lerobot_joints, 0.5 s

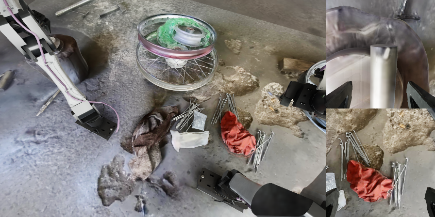R joints -13 76 90 -77 -6 -12, 284 -358 311, 46 0 -89, 0 -100 1, 90. L joints 61 130 139 -88 0 -28, 227 720 206, 9 16 -98, 100 -2 9, 58. Camera -87 -87 714, 39 19 -90, 45 -89 0
{"right_j1.pos": -13.1, "right_j2.pos": 75.8, "right_j3.pos": 90.2, "right_j4.pos": -77.4, "right_j5.pos": -5.7, "right_j6.pos": -11.9, "right_grip.pos": 100, "left_j1.pos": 61.2, "left_j2.pos": 130.2, "left_j3.pos": 138.5, "left_j4.pos": -87.6, "left_j5.pos": 0.2, "left_j6.pos": -28.2, "left_grip.pos": 65}

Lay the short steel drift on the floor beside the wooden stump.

{"right_j1.pos": -13.1, "right_j2.pos": 75.8, "right_j3.pos": 90.2, "right_j4.pos": -77.4, "right_j5.pos": -5.7, "right_j6.pos": -11.9, "right_grip.pos": 100, "left_j1.pos": 60.7, "left_j2.pos": 130.1, "left_j3.pos": 133.5, "left_j4.pos": -83.7, "left_j5.pos": 0.2, "left_j6.pos": -27.1, "left_grip.pos": 65}
